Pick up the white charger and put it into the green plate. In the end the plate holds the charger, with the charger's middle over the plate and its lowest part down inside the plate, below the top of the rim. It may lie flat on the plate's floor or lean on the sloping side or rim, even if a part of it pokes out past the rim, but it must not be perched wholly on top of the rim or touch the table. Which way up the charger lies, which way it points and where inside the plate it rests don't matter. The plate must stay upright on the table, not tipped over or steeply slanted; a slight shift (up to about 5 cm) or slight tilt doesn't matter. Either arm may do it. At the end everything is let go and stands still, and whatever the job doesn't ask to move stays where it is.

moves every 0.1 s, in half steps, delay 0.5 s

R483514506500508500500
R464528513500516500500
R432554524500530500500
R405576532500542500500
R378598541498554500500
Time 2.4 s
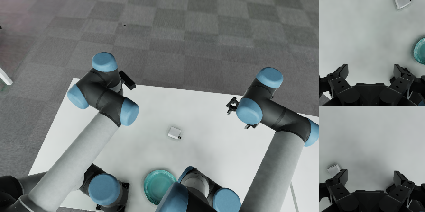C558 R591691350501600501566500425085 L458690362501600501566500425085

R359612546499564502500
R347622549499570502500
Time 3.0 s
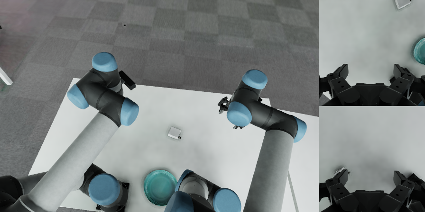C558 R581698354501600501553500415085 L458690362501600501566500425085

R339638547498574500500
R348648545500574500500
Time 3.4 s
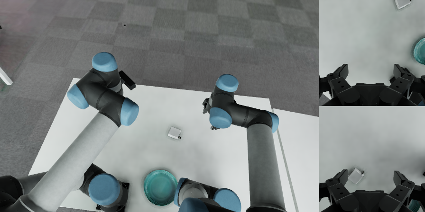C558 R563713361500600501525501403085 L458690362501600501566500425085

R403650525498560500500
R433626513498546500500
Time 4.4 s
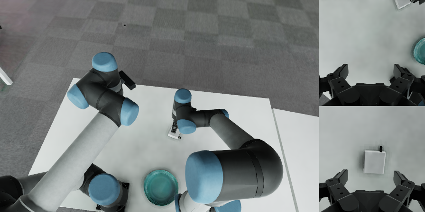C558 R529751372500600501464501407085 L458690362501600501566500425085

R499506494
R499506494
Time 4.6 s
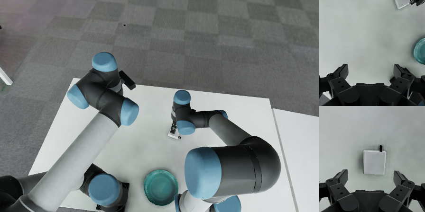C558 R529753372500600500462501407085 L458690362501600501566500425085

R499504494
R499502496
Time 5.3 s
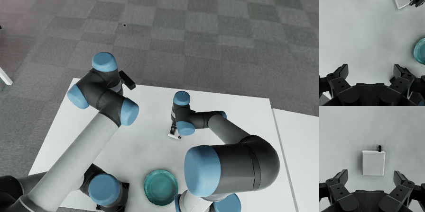C558 R529754372500600500461500408085 L458690362501600501566500425085

R503534495
R504560493
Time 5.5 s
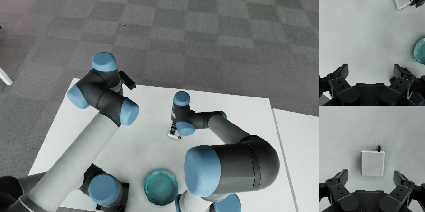C558 R529754371500600500462500408085 L458690362501600501566500425085

R504582491
R504584493
R505578495
R503562497
R504546499
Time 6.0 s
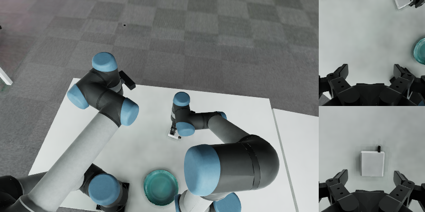C558 R529756371500600500462500408085 L458690362501600501566500425085

R504528499
R502516501
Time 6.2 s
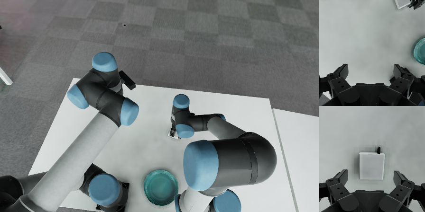C558 R529760371500600500462500408085 L458690362501600501566500425085

R502508501
R502504501
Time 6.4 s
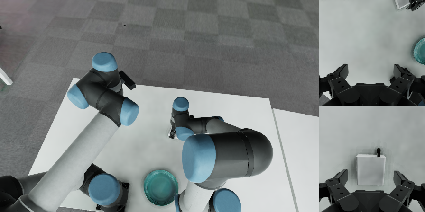C558 R529765370500600500462500408085 L458690362501600501566500425085

R502504501
hold
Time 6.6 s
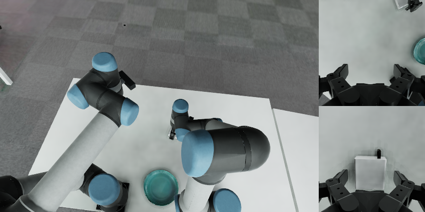C558 R529768370500600500462500408085 L458690362501600501566500425085

hold
hold
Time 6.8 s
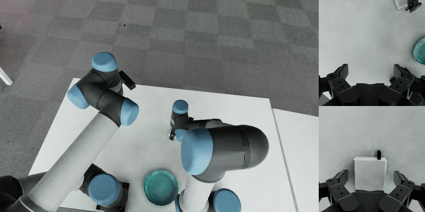C558 R529770370500600500462500408085 L458690362501600501566500425085

hold
hold
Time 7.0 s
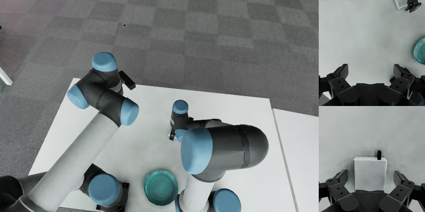C558 R529770370500600500462500408085 L458690362501600501566500425085

R500498500500502500460
R500498500500502500460
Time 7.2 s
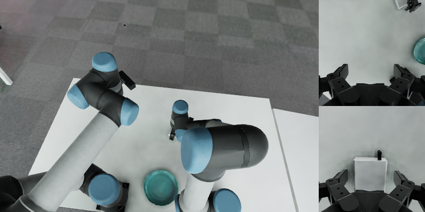C558 R529770370500600500462500408085 L458690362501600501566500425085

R500496500500502500460
hold
R500496500500500500460
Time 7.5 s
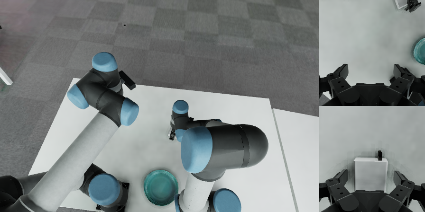C558 R529770370500600500462500408085 L458690362501600501566500425085

R500496500500500500460
R500482500500500500460
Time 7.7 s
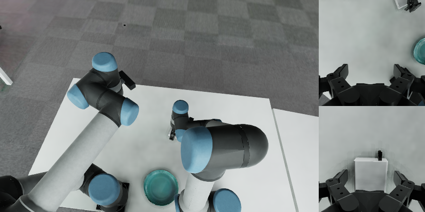C558 R529770370500600500461500408085 L458690362501600501566500425085

R500466500502500500460
R500434500502500500460
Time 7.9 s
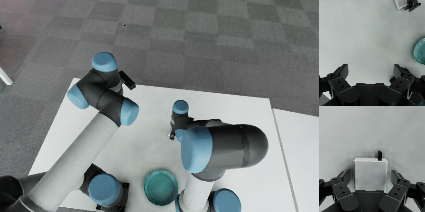C558 R529770370500600500461500408068 L458690362501600501566500425085

R498408499
R489394466
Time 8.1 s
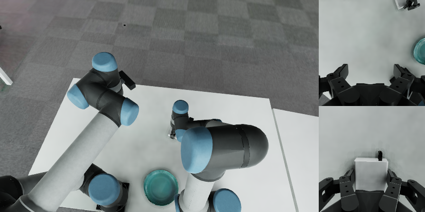C558 R529770370500600499461500408055 L458690362501600501566500425085

R479388435
R468412389
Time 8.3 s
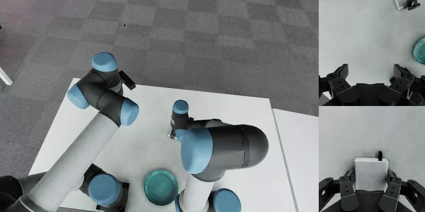C558 R529770370500600499461499408055 L458690362501600501566500425085

R458440352
R452466327
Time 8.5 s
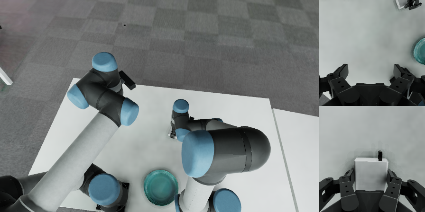C558 R529767370500600500461500408055 L458690362501600501566500425085

R448484311
R446492303
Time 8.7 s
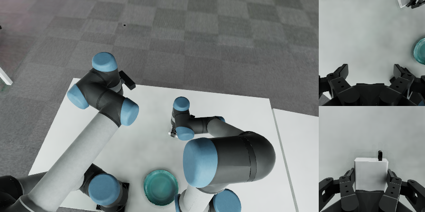C558 R529760369500600500461500408055 L458690362501600501566500425085

R447498299
R446500297
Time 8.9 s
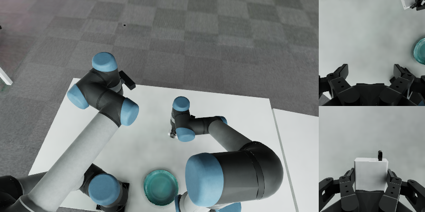C558 R527754363500600500461500408055 L458690362501600501566500425085

R446502297
R446502297
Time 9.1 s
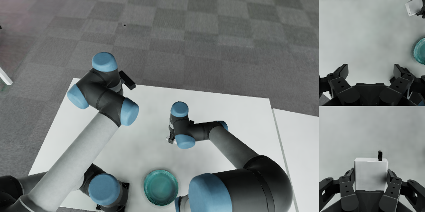C558 R525752353500600500461500408055 L458690362501600501566500425085

R448502296
R453514316
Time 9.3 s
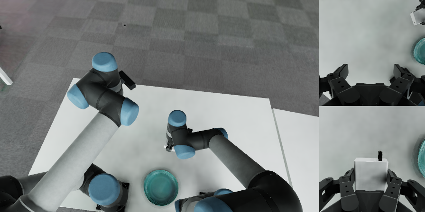C558 R521751341500600500461500408055 L458690362501600501566500425085

R461524337
R471536377
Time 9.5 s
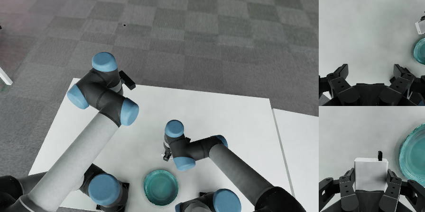C558 R518751329500600500461500408055 L458690362501600501566500425085

R480544414
R489540447
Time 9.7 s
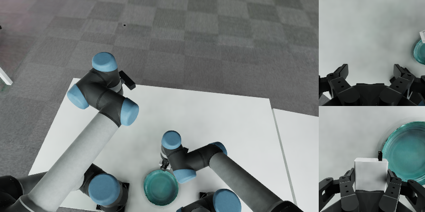C558 R514751317500600500461500408055 L458690362501600501566500425085

R493534471
R496522484
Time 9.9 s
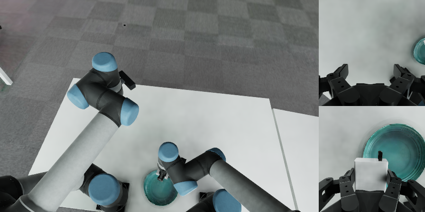C558 R511751306500600500461500408055 L458690362501600501566500425085

R498514492
R499508494
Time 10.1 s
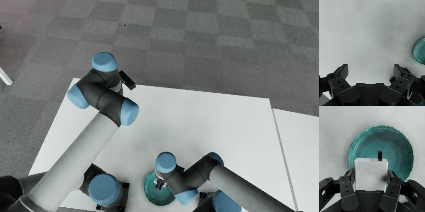C558 R509753297500600500461500408055 L458690362501600501566500425085

R499504496
hold
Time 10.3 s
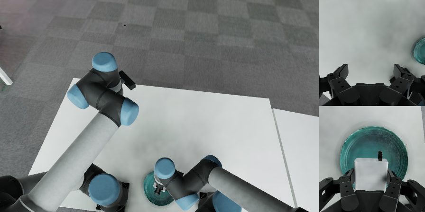C558 R508756294500600500461500408055 L458690362501600501566500425085

hold
hold
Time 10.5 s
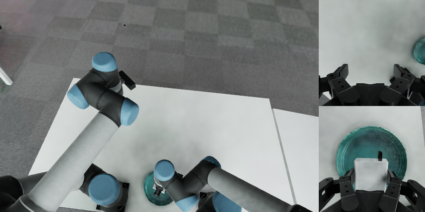C558 R508757293500600500461500408055 L458690362501600501566500425085

hold
hold
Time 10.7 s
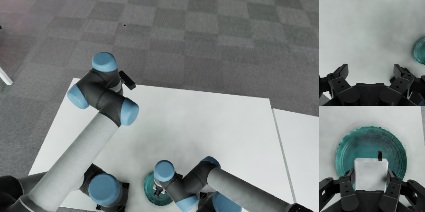C558 R508758292500600500461500408055 L458690362501600501566500425085

hold
R504512499
R506522499
R506538499
R506552500
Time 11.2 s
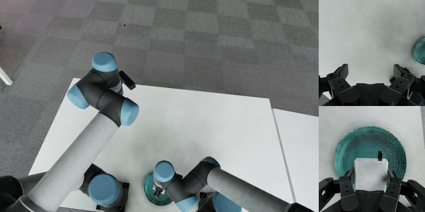C558 R508758292500600500461500408055 L458690362501600501566500425085

R506552500
R504550501
R502538501
R502528501
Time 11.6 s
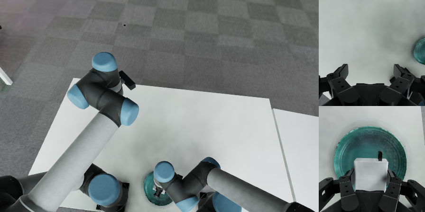C558 R508759292500600500461500408055 L458690362501600501566500425085

R500518502
R500510502
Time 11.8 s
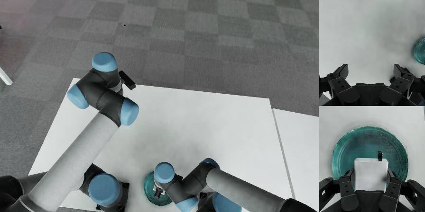C558 R509762292500600500461500408055 L458690362501600501566500425085

R500504502
hold
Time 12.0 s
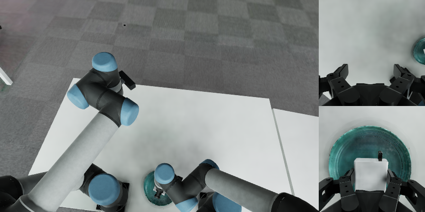C558 R509765292500600500461500408055 L458690362501600501566500425085

hold
R500500502500500500525
